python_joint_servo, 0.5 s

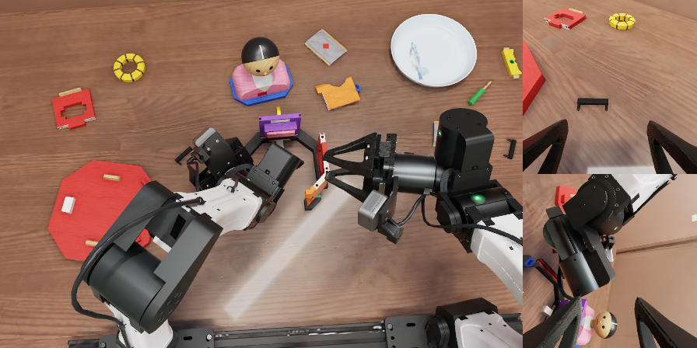R joints 8 67 34 2 -67 -104, 254 -57 220, 24 95 -20, 30 12 94, 47. L joints -39 108 48 -10 -60 -70, 349 155 51, 67 55 -49, 65 -76 4, 70. Camera 30 52 850, 33 0 -94, -6 -100 -2
right.servo_j([0.147, 1.169, 0.587, 0.028, -1.163, -1.814])
right.gripper.move(0.047)
left.servo_j([-0.685, 1.884, 0.830, -0.177, -1.055, -1.227])
left.gripper.move(0.070)

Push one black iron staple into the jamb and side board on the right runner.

right.servo_j([0.142, 1.163, 0.592, 0.013, -1.168, -1.835])
right.gripper.move(0.048)
left.servo_j([-0.674, 1.897, 0.777, -0.161, -1.044, -1.230])
left.gripper.move(0.071)
